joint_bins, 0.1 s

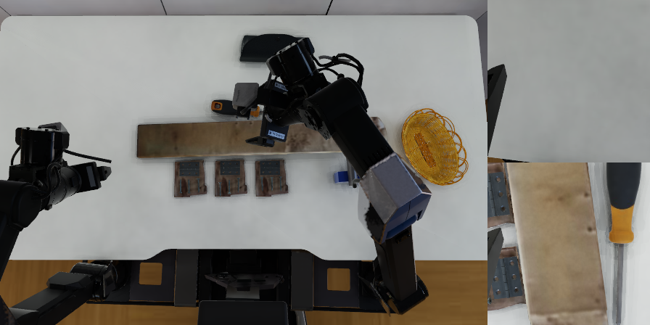R joints 33 131 -129 65 27 -45, 345 -11 139, 7 56 -82, 99 -11 1, 96. L joints -5 84 -66 57 5 -16, 221 328 121, 25 5 -97, 21 -98 0, 94. Camera 151 2 840, 14 1 -99, 3 -100 0

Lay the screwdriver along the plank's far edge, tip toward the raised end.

128 128 128 128 128 128 255 128 128 128 128 128 128 248
